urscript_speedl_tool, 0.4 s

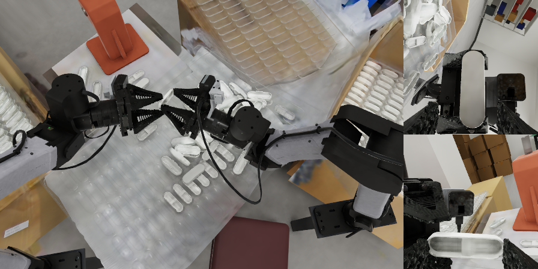R -69 633 309, -90 -10 43, 37 38 85, 62. L -100 628 294, 94 21 27, 9 -91 39, 49. Camera 830, 0 94 34, 100 0 0

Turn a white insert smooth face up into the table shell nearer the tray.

speedl(in_tool([0.000, 0.000, 0.000, 0.00, 0.00, 0.00]), a=5) # right
rq_move(99) # right
speedl(in_tool([0.002, 0.001, -0.001, 0.00, 0.00, 0.00]), a=5) # left
rq_move(117) # left
